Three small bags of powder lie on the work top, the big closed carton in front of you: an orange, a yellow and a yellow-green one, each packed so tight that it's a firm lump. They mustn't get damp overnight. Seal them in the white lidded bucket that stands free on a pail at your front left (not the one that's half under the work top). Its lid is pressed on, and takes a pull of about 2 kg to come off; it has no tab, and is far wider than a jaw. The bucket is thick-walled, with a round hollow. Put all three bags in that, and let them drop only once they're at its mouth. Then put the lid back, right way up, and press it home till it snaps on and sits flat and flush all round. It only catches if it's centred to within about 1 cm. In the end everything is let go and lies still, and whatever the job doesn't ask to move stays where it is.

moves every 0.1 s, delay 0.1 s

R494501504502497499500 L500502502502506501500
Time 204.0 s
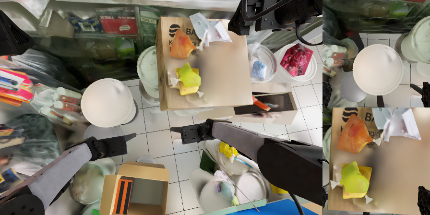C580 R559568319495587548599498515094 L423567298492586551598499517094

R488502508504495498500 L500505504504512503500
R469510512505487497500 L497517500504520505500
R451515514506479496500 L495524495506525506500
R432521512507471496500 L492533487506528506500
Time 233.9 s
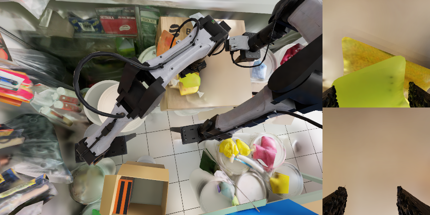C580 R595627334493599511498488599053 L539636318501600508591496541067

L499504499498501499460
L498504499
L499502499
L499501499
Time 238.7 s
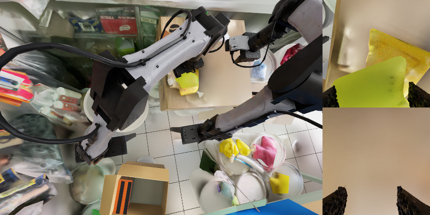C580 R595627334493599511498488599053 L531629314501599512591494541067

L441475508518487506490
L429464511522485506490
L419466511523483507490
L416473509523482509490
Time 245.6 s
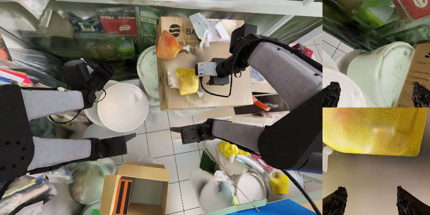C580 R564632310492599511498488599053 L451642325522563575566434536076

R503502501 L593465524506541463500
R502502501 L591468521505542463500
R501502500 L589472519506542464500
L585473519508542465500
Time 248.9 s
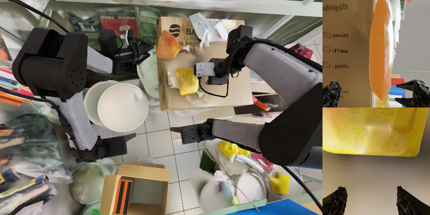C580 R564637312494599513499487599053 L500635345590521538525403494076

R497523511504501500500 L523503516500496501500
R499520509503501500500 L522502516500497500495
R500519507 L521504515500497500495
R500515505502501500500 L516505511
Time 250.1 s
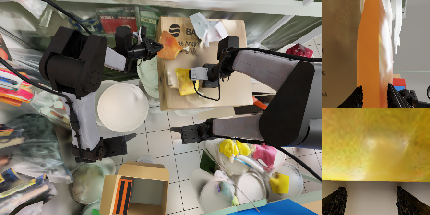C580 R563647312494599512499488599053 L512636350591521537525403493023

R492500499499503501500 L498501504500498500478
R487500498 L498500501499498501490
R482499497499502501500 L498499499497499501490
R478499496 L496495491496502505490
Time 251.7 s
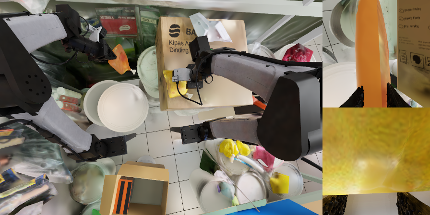C580 R545646310502599513500487599053 L449641334545587518589456490021

R469496497499500508500 L435508452500515532490
R473496499499499508500 L429511452499513532490
R476496500499498508500 L425512455500511534490
R481496502499499507500 L426510460502511534490
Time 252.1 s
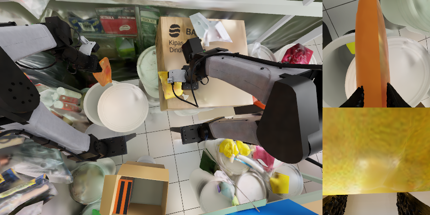C580 R540646308501599513499487599053 L426652317514599509597488480021

R483496503499499507500 L427509464503511535490
R484496503499499507500 L437507465502510530490
R484496503499499507500 L445506466500508525490
R484496503499499507500 L466502470499504515490
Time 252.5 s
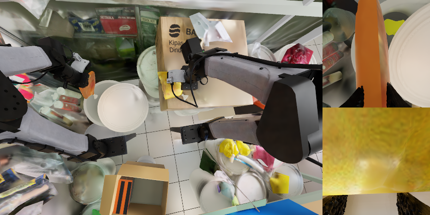C580 R540646308501599512499488599053 L409660304490599506596511474021

R484496503499499507500 L483499474498502507490
R485496503500500507500 L493493484500501504490
R488496503500500506500 L497489490
R493497503501500504500 L498487493
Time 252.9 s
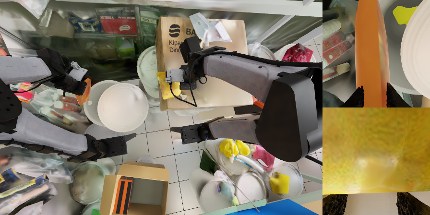C580 R537645308496599511498489599053 L407662301487599504595513473021

R497498503 L497486494
R500498503 L497486494
R501499502 L498486493
R501499502 L497488494
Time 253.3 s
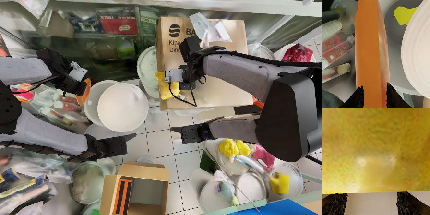C580 R536645308494599510499490599053 L407661301486599506595515473021

R501499502 L498492495
R501499502 L500497495
R501499502 L502500495
R501499502 L502501496
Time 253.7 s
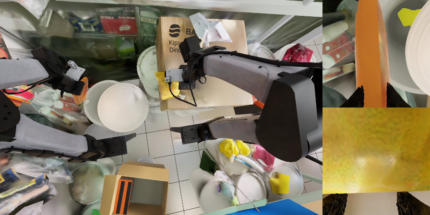C580 R536645308494599510499490599053 L406659300484598507595517473021

R501499502 L502500498
R502499502
R501499502
R501499502
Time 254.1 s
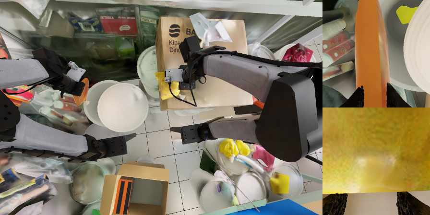C580 R536645308494599510499490599053 L406659300485599506595516472020

R501499502
R501499502
R505498498499499499500 L496504508503500501490
R508497495498497499500 L493509515507500503490
R516491489495497498500 L492524518508500504490
R523485483493497498500 L491540519508500504490
R527470479492497497500 L494556513505500502490
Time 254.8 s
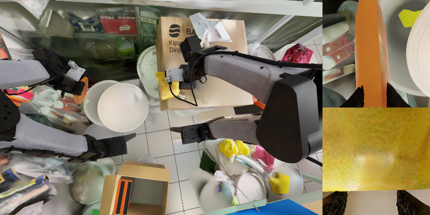C580 R537643309493599511497488599053 L405662302482598511594520473020

R527461474490496496500 L497564506
R531459478492494497500 L500559500500501500490
R537464482493494498500 L500553499500501500490
R542475484494496497500 L500540498499500500490
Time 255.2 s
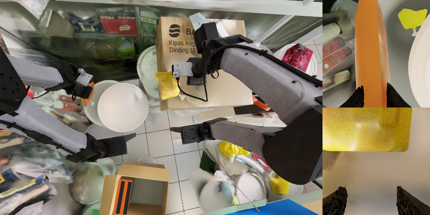C580 R544629310492599514496485599053 L406679300484598507595517472020

R541481486494498497500 L500531497499500499490
R531488488495500498500 L500521499499500499532
R524492490495503498500 L499515500500500500532
R514497488495501498500 L501513499499500499525
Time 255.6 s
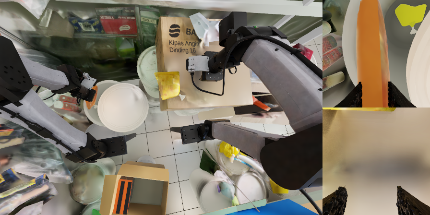C580 R554624312493598517498483599053 L406684300484599506595517472050

R509499486494500499500 L504514494497500497500
R507500485494500499500 L511508487494500493500
R506500485494500499500 L516502481492500489500
R506500485494500498500 L525483476491498481512
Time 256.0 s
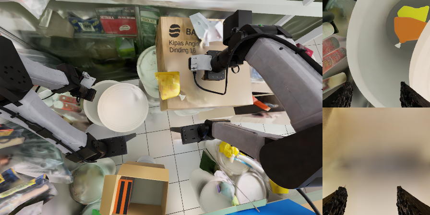C580 R555623312492598517499483599053 L407684298485599504595515472051

R506500485494500498500 L530462476491497474512
R505500487495500498500 L540439488498493468515
R504500490496500498500 L550429497502489463510
R503501494497500498500 L567438501505487458508
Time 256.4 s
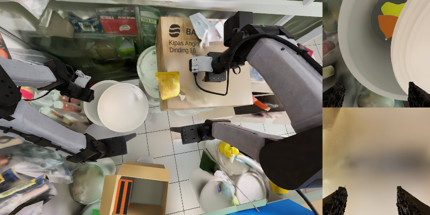C580 R556623309493599513498487599053 L411667297503600505597498476071

R503501497 L580449504506486455500
R503501499 L590462503505486453500
R503501500 L595466504506486452500
R502501501 L599468502505487451500
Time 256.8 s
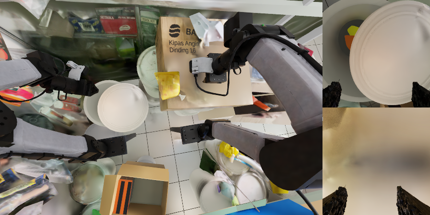C580 R556623308493599511498488599053 L430652300535592517593467485074

R502501501 L597466504505487451500
L592462512508487452500
L588458519511487452500
L586454521510488452500
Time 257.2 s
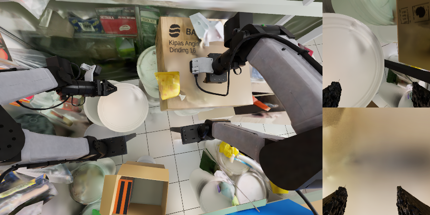C580 R556623308494599511498488599053 L457644299565571527575434492074

L584450523510489452500
L582452518509492454500
L579454514509494455500
L573475507504496461500
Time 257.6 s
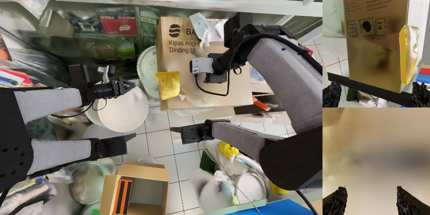C580 R556623308494599511498488599053 L479637302581545538550414495074

L574499495497499465500
L566510485498504473500
L557513481503508481500
L540504486507506486500
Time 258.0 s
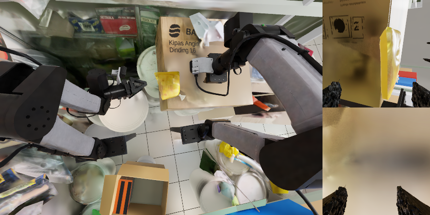C580 R556623308494599511498488599053 L494642300588532534534406501074

L523494494509504490500
L508484503510500492500
L502486504508500495500
L502494499505501496500
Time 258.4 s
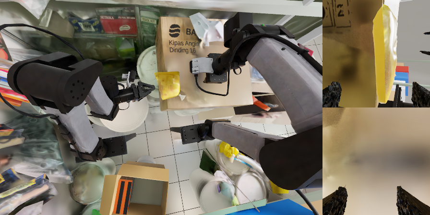C580 R556623308494599511498489599053 L499641299591524534528404495074

L502499497502501497500
L501500496502501498500
L501501495
L501500496
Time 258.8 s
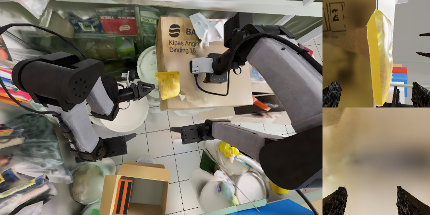C580 R556623308494599511498489599053 L499641299591522535526404494074

L501500497
L501500498
L501500498
L501500498
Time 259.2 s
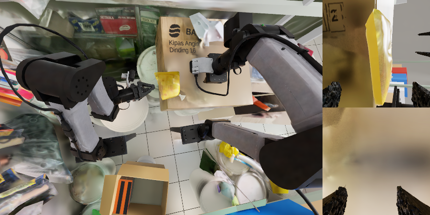C580 R556623308494599511498489599053 L499640299591521535526404492074

L500500498
L500501498
L501501498
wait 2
L502501502498499500500
L504502506498497500500
L512503510498496500500
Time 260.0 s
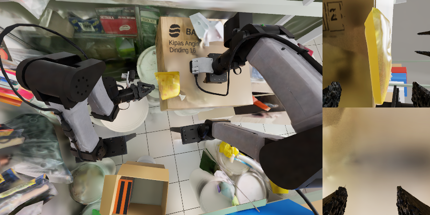C580 R556623308494599511498489599053 L500640298591521534525403493074

L518503515498495501500
L523501520500495501500
L524500522501494501500
L524502521500495501500
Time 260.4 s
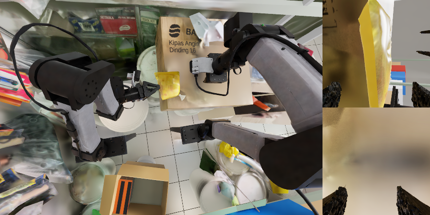C580 R556623308494599511498488599053 L509640300592521532524403493074

L524504518499495501500
L518504515499496501496
L513504512499497501500
L506504511500496501460
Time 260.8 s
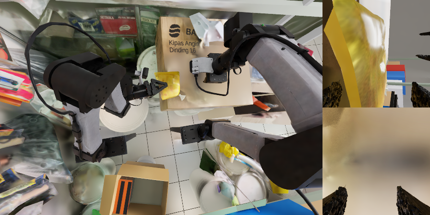C580 R556623308494599511498488599053 L515640302593520531524403491062

L503504510500496502460
L501503509500496502460
L502497509502497500466
L503495509503497500473
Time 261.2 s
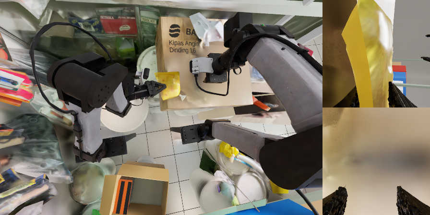C580 R556623308494599511498488599053 L515642302592522532525403495026

L503495509503497500474
L502496509503498500474
L502498507502498500475
L500500504499498502490
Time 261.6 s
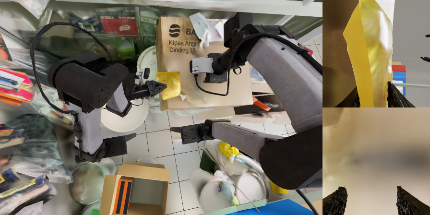C580 R556623308494599511498488599053 L515642302592522531525403494025

L498502500496499504490
L494498490495503508490
L490495479494507513490
L463491464492513519490
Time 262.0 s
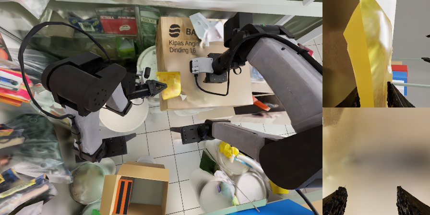C580 R556623308494599511498488599053 L514640301591530529533406496025

L437489451492518523490
L415489442489521526490
L406490433486524528490
L401492438486526532490
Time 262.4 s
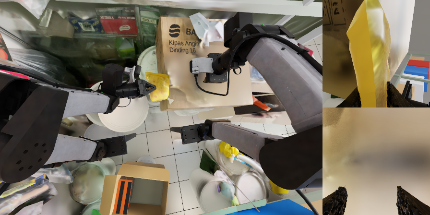C580 R556623308494599511498488599053 L498636297584548524551414495024

L389493447487526537490
L375500459490524543490
L371495473494524543490
L374497488499525543490
